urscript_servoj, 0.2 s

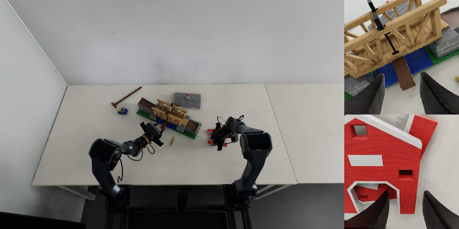R joints 5 106 -50 28 40 75, 295 -219 23, 2 26 -96, -100 7 0, 39. L joints -27 102 -27 11 -45 16, 347 94 96, 75 -51 -42, -65 -68 -34, 40. Camera -170 17 1070, 53 0 -85, -1 -100 -1
servoj([0.0838, 1.8584, -0.8716, 0.4956, 0.7003, 1.3066]) # right
rq_move(157) # right
servoj([-0.4670, 1.7797, -0.4697, 0.1918, -0.7772, 0.2842]) # left
rq_move(153) # left

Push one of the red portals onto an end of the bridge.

rq_move(255) # right
rq_move(151) # left
